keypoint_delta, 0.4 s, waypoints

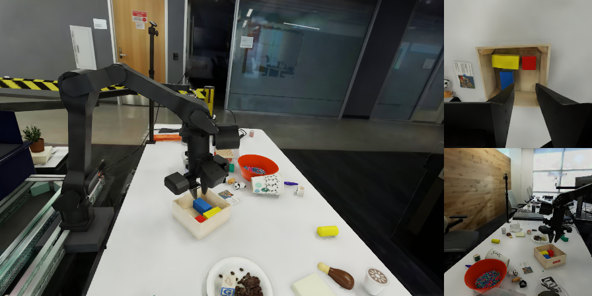R -24 384 516, 8 100 6, -72 10 -69, 28. Camera 499, 5 41 91, 99 -11 0

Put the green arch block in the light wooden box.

R483495394498502492489498488
